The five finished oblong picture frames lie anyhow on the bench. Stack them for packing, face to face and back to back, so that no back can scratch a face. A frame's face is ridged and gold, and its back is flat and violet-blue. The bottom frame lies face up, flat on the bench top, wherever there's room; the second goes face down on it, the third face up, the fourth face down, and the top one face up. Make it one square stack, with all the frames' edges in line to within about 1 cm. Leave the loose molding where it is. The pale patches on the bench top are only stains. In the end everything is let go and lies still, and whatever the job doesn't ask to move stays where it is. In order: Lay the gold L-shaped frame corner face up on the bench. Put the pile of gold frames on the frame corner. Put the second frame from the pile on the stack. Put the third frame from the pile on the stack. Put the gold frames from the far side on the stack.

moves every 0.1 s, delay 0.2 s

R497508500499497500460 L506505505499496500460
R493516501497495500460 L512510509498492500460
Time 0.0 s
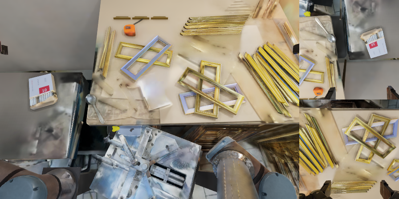C567 R614581327498588547400499498087 L393583325500588547400499501087

R484537502494488499460 L528524522496480500460
R476556503491482499490 L542537533494470499490
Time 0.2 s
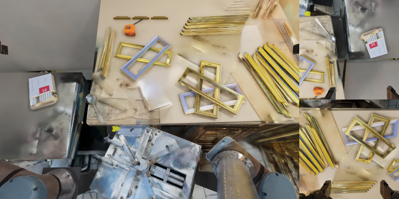C567 R614582327498588547400499497087 L393583325499588547400499500087

R469574504488476498472 L555549543492461498466
R464586504486472497486 L564557550491455498481
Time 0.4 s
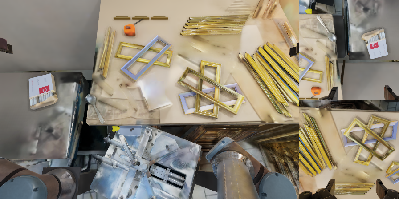C567 R612585327496589545400499493069 L395585327497589546400499494073

R461592504485470496500 L570560554491452497500
R460596503485469495500 L573562555492450496500
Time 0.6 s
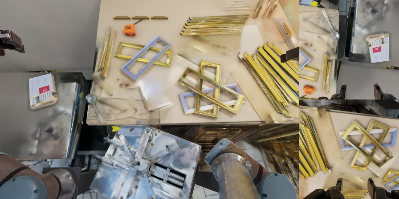C567 R609593327493591541401499484048 L401591332491591541402500478049

R459597503485468493500 L575563556492449495500
R459598503485468492500 L575564556493448495500
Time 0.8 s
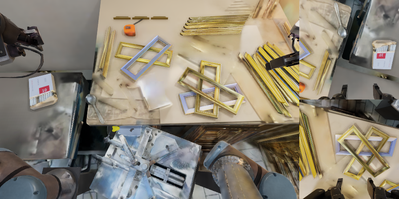C567 R604604328490594534404499472047 L410598339484592535409500460047

R459599503485468491500 L576565557493448494500
R459599503486468491500 L576565557494448493500
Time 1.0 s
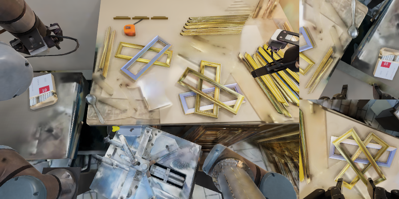C567 R600616329488596526408500460047 L418605346480594528419500441046

R459599503487468490500 L576566557494448492500
R460598503488468489500 L576566557495448491500
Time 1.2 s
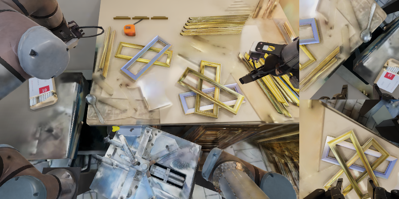C567 R595628329488598519414500448047 L427613353477595520434500425046

R463591503489470489500 L576566558496448490500
R466583503491472489500 L577566558497447490500
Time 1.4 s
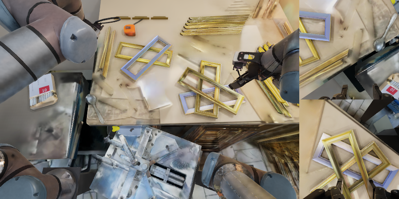C567 R589643330491599510424500435047 L439622361477597511456500410046

R473565502493478491500 L576565559499447490500
R479550501495483493500 L576565559500447490500
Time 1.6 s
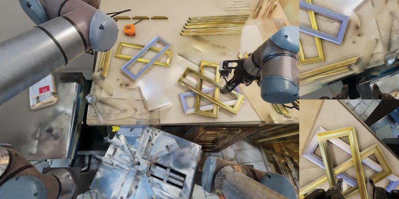C567 R585651330494600506431500428047 L446628366478597506471500404046

R486532501497489496500 L576565559501447490500
R492519500498494498500 L576565559502448490500
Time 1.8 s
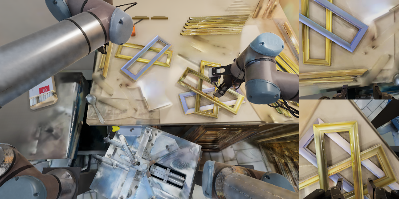C567 R582659331497600502439500421047 L455636373482598501493500400046

R496511500499497499500 L576565559503448490500
R498505500 L576565559504448491500
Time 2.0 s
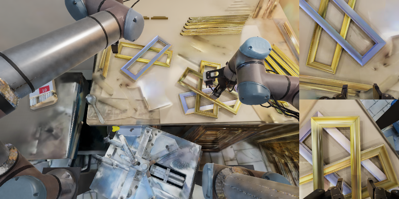C567 R580664331499600500443500418047 L464644380486599498515500401046

R499503500 L571560555505452492500
L566555550505456493500
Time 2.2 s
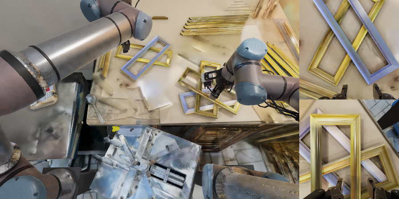C567 R579665331500600500444500417047 L473651388491600496536500407046

L552544540504465494500
L540534530503473496500
